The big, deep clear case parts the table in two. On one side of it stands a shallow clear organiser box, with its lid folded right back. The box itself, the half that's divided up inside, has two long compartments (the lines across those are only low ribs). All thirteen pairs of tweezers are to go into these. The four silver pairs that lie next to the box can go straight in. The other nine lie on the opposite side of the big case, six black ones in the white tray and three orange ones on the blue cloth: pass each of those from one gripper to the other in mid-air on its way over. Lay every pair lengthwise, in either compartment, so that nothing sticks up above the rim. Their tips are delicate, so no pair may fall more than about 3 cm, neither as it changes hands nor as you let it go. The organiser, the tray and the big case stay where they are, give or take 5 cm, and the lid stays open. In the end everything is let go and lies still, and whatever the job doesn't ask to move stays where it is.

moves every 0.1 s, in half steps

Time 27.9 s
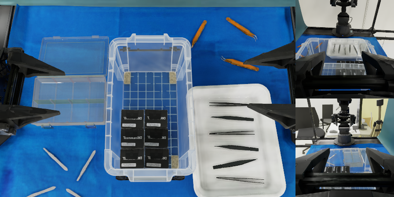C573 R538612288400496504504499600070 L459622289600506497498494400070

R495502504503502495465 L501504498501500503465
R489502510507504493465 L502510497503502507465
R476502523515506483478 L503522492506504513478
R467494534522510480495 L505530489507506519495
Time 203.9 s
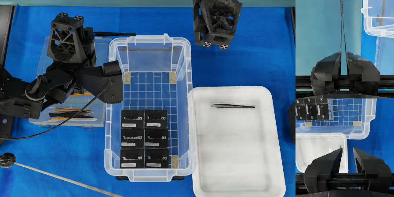C573 R522633319477596485502516599020 L468633325529550582496586449008

R551544478505500496500 L452502487471498494493
R556552474505500496500 L446510485465498495493
R550546477505498496500 L454506490473498495493
R550548477507498497500 L452510494470496495493
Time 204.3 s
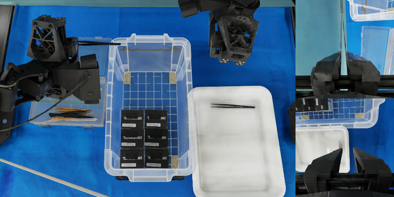C573 R530639315477597488502513599020 L460636321529564571495575434008

R556556474507500497500 L450516490467496496493
R548550476505500496500 L457514494473496495493
R550554477506500494500 L457520494470496495493
R556562474506500494500 L454526490466496498493
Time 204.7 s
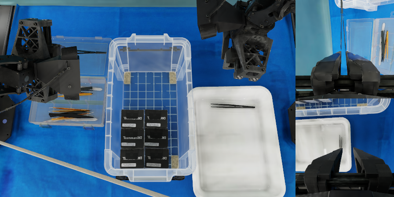C573 R537645311476597492502509600020 L454641318529575559495563422008

R547556477504500493500 L461520495472496496493
R547558477504500493500 L462526493472496496493
R553566476504502493500 L461536490466496498493
R546558479503500495500 L468530494472494496493
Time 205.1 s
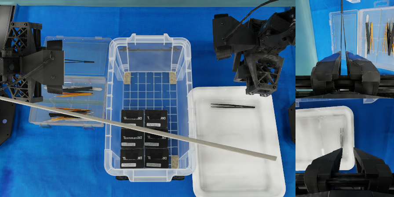C573 R545653307476597496503505600020 L445648315529587541495544410007

R546564479504500493500 L472534496469494497493
R549570478506500494500 L472544492466496498493
R543562480504500493500 L476536497472494496493
R540568480504500493500 L480540497471494498493
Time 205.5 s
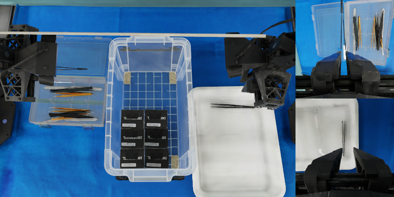C573 R551662303476597499503502600020 L440655313528593524495526404007

R542574481504500493500 L484546495468496499493
R539570482504500493500 L487542499471494498493
R530560490503500492500 L492542502479494499493
R520552494501500494500 L496540502488494497493
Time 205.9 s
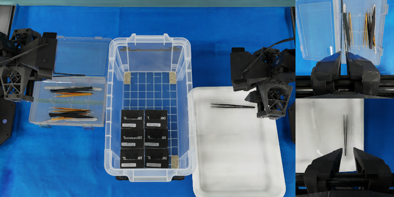C573 R555669301476597501504500600020 L438662312528595510495512401007

R519550496500500493500 L501536503492496497493
R517546496500498493500 L500530504494496499493
R518542494499498490500 L500526504496496500493
R518538494499498490500 L499520506496496500493
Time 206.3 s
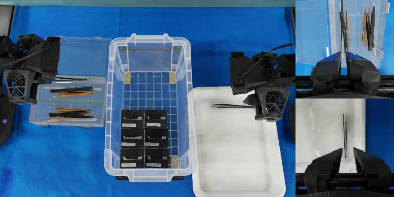C573 R556674301475597502504499600020 L438669312529596506495508400007

R518536494499498490500 L500516504
R518534497498498492500 L499516506496496500493
R518534497498500492500 L500514507
R518534497499500490500 L499514506
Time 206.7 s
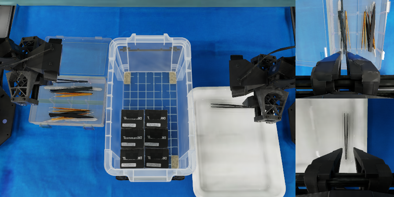C573 R556676300475597502504499600020 L438672312529596504495506400007

R518530497499500490500 L500508504
R517526496499498490500 L500504504
R517522496498498492500 L501500506
R517522496498498492500 L500500507
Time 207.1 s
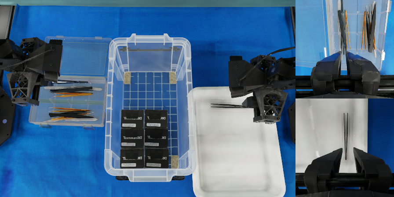C573 R556677300475597502504499600020 L438673312529596504495506400007

R518522497499500490500 L500500507
R518520497499500490500 L501498506
R518520497499498490500 L500498507
R517520496499498490500 L500498507
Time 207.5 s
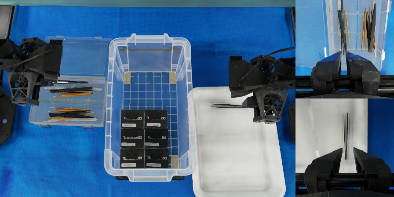C573 R556677301475597502504499600020 L438673312529596504495506400007

R517520496498498492500 L501498506
R517520496498498492500 L500498507
R517520496498498492500 L501498506
R518520497499498490500 L500498504
R515520498499500490500 L500498507
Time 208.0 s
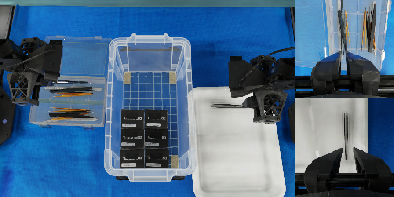C573 R556677300475597502504499600020 L438673312529596504495506400007

R518520497499500490500 L500498507
R517520496498498492500 L500498507
R517520496498498492500 L501498506
R522536495498498492500 L500506507
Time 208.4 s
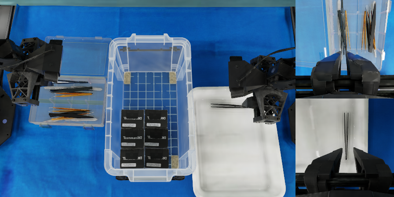C573 R556678300475597502504499600020 L438673312529596504495506400007

R526548495498498492500 L499514506
R530568493499500490500 L499528509
R535584493499500490500 L499536509
R530578493498498492500 L499540509
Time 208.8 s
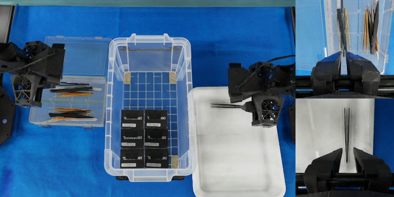C573 R558686300475597502504499600020 L437678312529596504495506400007

R528568494498498492500 L499540509
R524550496498500492500 L501536510
R524540496499500490500 L499532509
R524532496499500490500 L497528508
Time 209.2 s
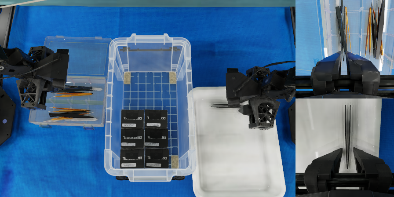C573 R558692300474597502504499600020 L437685312528596504495506400007

R525528494497498489500 L500522507
R523526493496498491495 L499518506
R525526494497498489495 L500516507
R528526494497500489492 L499510506
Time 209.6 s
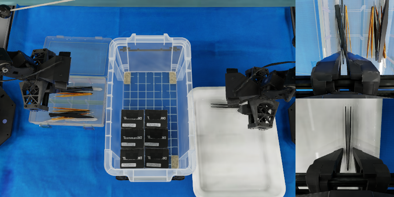C573 R557692300473596502504499600015 L438688313529596504495506400007

R528526494498498487494 L499506506
R532528494498500487487 L497504508500498500514
R532526494497500489490 L496504507500498500507
R531524496497500489500 L496504507
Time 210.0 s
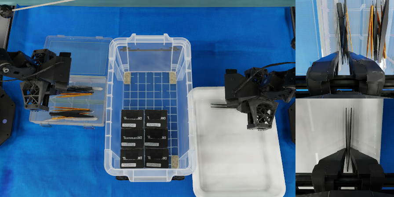C573 R557692299473596502504499600006 L437689313529596504495506400015

R531524496498500487500 L499500506
R531524496498498487500 L499500506
R531524496497500489496 L499500506
R531524496498498487496 L499500506
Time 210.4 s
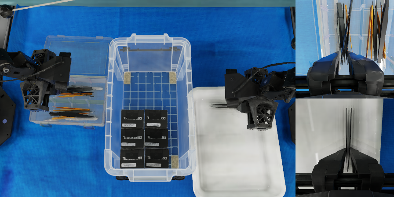C573 R557692299473596502504499600006 L437689313529596504495506400014

R531510496498498487496 L497484505
R532498494498498487496 L500468504
R528464496497500489496 L502428504
R522434499498500492496 L508394505504498498500
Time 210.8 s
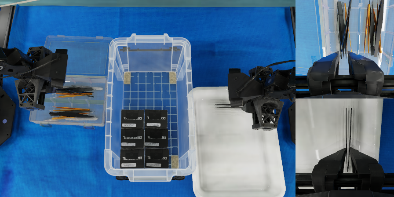C573 R559689299476597502503499600006 L436685312527596503495505400014

R510412504497498493496 L519388507521498497527
R505406508494498494496 L526396507535500496527
R497404512494500494496 L539408505545504495516
R489404517493500493496 L546412510550504496500
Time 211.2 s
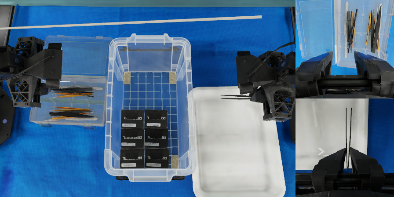C573 R558669300476597499503502600005 L440666313527594522498523403041

R479406522492498495496 L552416511550504496500
R470410526492500495496 L556418512550504496500
R458416533492500495496 L561422512550502496500
R452424536490498494496 L564424511550502496500
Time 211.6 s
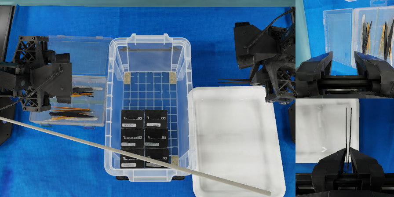C573 R552651304476597494502506600005 L448655314528584547497550413041

R446438537492498495496 L562430510545502495500
R445450539492500495496 L560436509541500495500
R454466533493500496496 L551444508533498492500
R450472535493500496496 L551446508533500492500
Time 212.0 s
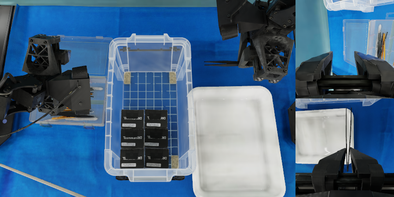C573 R543640309476597491502510599005 L456647315528571565496568427041

R443474538492498495496 L556446509533500492500
R447478536494498494496 L552450507530500493500
R443482535493500496496 L553448505531498491500
R436484538493500496496 L556448509534498491500
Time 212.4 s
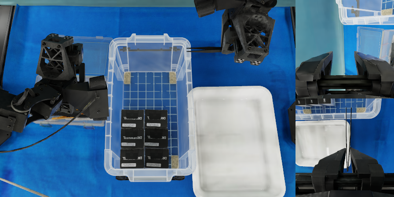C573 R534635314477597488501513599005 L463642316528560575495579439041

R440488536493500496496 L550450507533498492500
R437492536493500496496 L555450506533500492500
R433494536493500496496 L557450507534500491500
R439496533493500496496 L552452507531500488500
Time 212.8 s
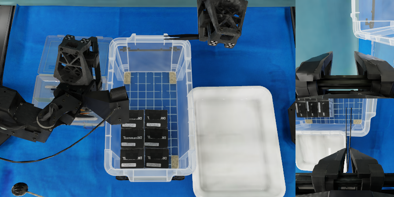C573 R521631320478596484499516599005 L472636318528542586495590457041

R436500531493502496496 L554454508532500490500
R435502528493502496496 L557454507532500490500
R440504524495500497496 L552456507528498489500
R462506516 L535462505519498488500
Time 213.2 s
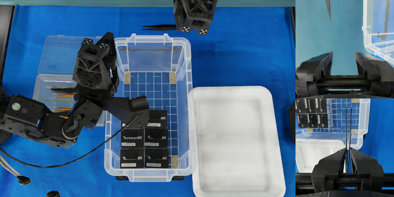C573 R511629324478596482500519598005 L481633319529528592495596473041

R470508510 L531464507512500489500
R471508505 L531466510508498491500
R473508502 L532466513506498490500
R476508501 L528468515506498490500
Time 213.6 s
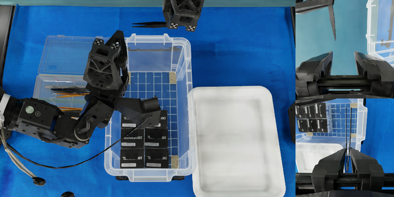C573 R506629325478596481500519598005 L486632319530524592495597477041

R480508502 L525468513505498489500
R483508501 L520470513505498492500
R484508499 L519470512503498492500
R486510500 L519470512503498492500
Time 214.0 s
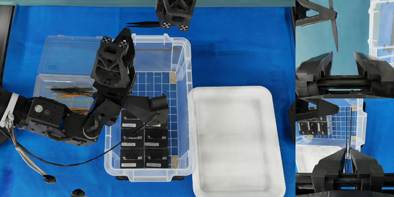C573 R503629325478596481500519598005 L489631320530523593495597478041

R487510499 L519472512502498489500
R489508498 L514472511502498489500
R494508499 L508472510502498489500
R496508500 L504472509504498490500
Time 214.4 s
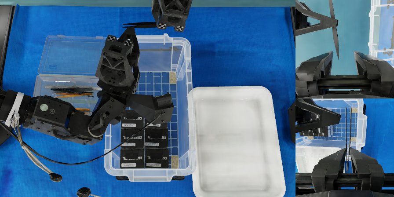C573 R501629325478596481500519598005 L491631321530522593495597478041

R497508501 L502472508503498492500
R499508502 L502472508501496491500
R500508500 L502472508502496489500
R500510500 L502472508502498489500
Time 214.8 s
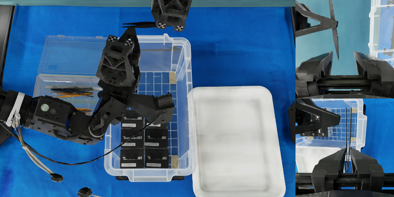C573 R501629325478596481500519598005 L491631320530522593495597478041

R500510500 L499472509502498489500
R500508500 L499472509501498491500
R500508500 L499472509502496489500
R500510500 L499472509502496489500
R500510500 L499472509502496489500
R499508502 L499472509501498491500
R500508500 L499472509501498491500
R500510500 L503468518502498489500
R500510500 L505462526502496489500
R500510500 L507460538504496490500
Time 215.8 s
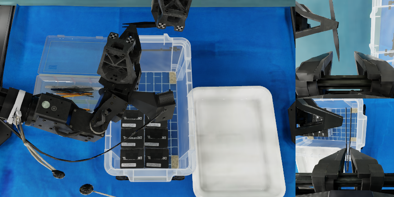C573 R501629325478596481500519598005 L492631322530522593495597478041

R500510500 L511460542502498489500
R500510500 L509462539502498489489
R499508502 L509466531502498489489
R500510500 L506466520504498490463
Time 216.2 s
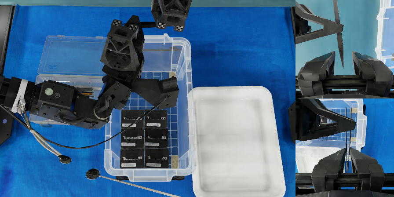C573 R501629325478596481500519598005 L493630327530523593496597478024

R500510500 L503466514504498490469
R500510500 L502468508503498492483
R500508500 L500472507501498491493
R500508500 L500472507501498491493
R500508500 L500472507503498492493
R500508500498500499514 L500474507503498492493
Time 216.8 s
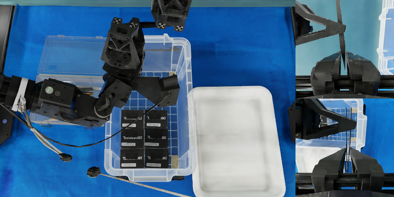C573 R501629325478596481500519598005 L493629328530522593496597478008

R500508500498500499512 L500472507501498491493
R500508500499500497508 L500472507501498491493
R502508501 L500472507501498491493
R501508503 L500470507502498489493
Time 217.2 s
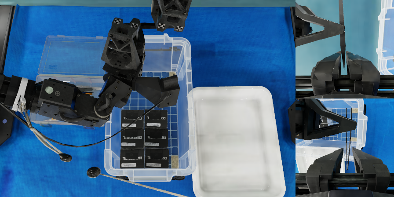C573 R501629325478596481500520598016 L493629328530523593495597478007

R499508502 L500472507504498490493
R504504500499500497511 L485470509504498490493
R509502501498500499511 L469470509504498490493
R516494501498502499507 L442472499496498491493
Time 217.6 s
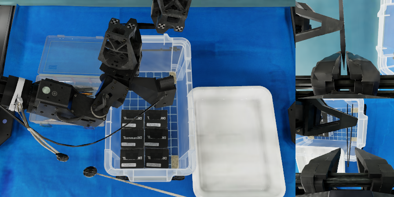C573 R501629325478596480500520598026 L492630328530523593494597478007

R524490503 L425470491490498489493
R528484501 L427472485489498488493
R534486502 L431480471479498489493
R542490505 L429488463468498492493
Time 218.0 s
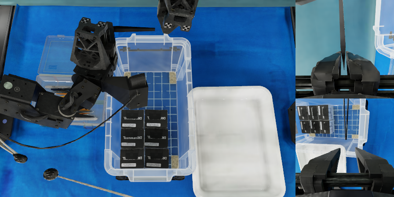C573 R505628324479596480500521598027 L478629325529533590496594467007

R535492505 L450486471475500494493
R535496505503500502500 L451492469474500493493
R540502504506500501500 L442502464468500494493
R535500505506500501500 L455496470474500493493
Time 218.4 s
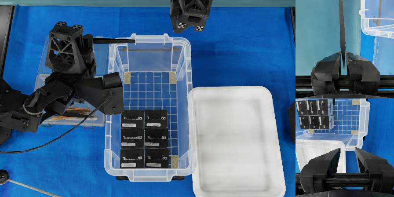C573 R509627324478596481500519598027 L470631320528547584496588452007

R536502506508502503500 L455502467473500495493
R541506506508502503500 L448512463467500496493
R534506507506502501500 L459504472474500496493
R535506508506502501500 L460510470473500495493
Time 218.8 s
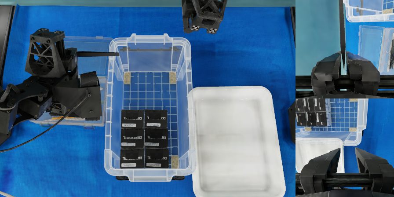C573 R515627324476596485500515599027 L461635313528563573496576436007

R541508506509500501500 L451522465467500496493
R532506506506500501500 L463514472474502496493
R534506507506502501500 L461520471472500496493
R541510506506502501500 L457530466466500498493
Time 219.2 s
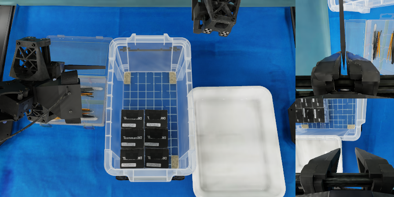C573 R520627324474596489499511599027 L453640308529575559496563422007

R535510505 L466522474476500497493
R536508506507502500500 L468530475473500498493
R539512505507500500500 L463542472466500498493
R532512506 L473530479473500498493
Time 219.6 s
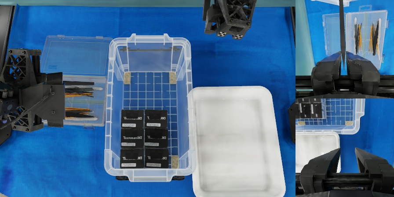C573 R525627324472596493499507600027 L447647302529585544495547412007

R535512508506502499500 L473536483473498498493
R539514505507502500500 L469550481468498499493
R532512506 L478538486475496499493
R534512507506502499500 L480544490472496499493
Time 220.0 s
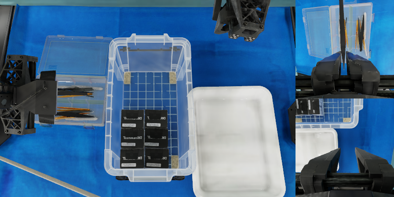C573 R530627324470595496500504600027 L442655298528591529495531405007

R536514506506502499500 L481552488468498499493
R532514506 L485544493473496498493
R527514505503500499500 L493538496483496497493
R523516505 L498536496489498498493
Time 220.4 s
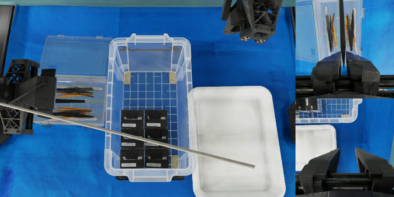C573 R534628324469595499499501600027 L439664296529595515495517402007

R520516505502502497500 L498534499494498499493
R517514506 L501528503
R516514505 L501524503497498501493
R513514506 L501520503
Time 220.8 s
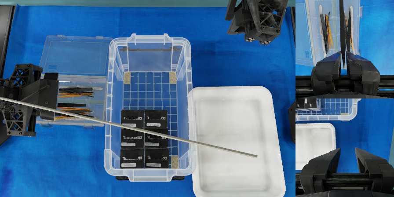C573 R536628324468595500500500600027 L439669296529595513495515401007

R513514506 L501518503498498499493
R513514506501500498500 L501516503
R513514506 L502514504498498499493
R513514506 L502514504
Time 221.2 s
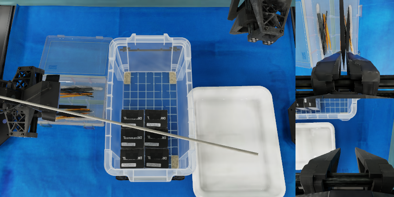C573 R537628324468595501500499600027 L439672295529595512495514401007

R510514506 L501508506
R508514505 L502504504
R507514504 L502502504
R506514506 L502500504
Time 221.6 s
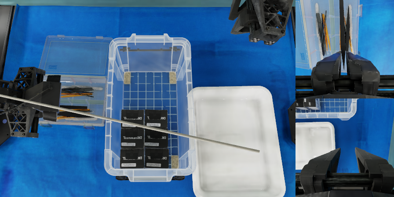C573 R537628324467595501500499600027 L439673295529595511495513401007

R506516506 L500500504
R507514504 L502498504
R505514503 L502498504
R507514504 L502498504
R505514503 L502498504
R505514503 L502496504
R505514503 L502496504
R505514503 L502498504
R505514503 L502498504
R504512505 L502498504
R502510504 L502498504
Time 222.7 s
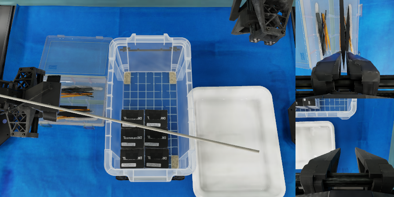C573 R538628324468595501500499600027 L438673296529595511495513401007

R501508503 L502496504
R501506503 L502496504
R501508503 L502498504
R501508503 L502498504
R499506502 L502498504
R499504502 L502496504
R499504502 L502498504
R501506503 L502496504
R499504502 L502498504
L502498504
R499504502 L502498504
L502496504
L502498504
L502498504
L502498504
L502498504
L502496504
L502498504
L502496504
L501510506
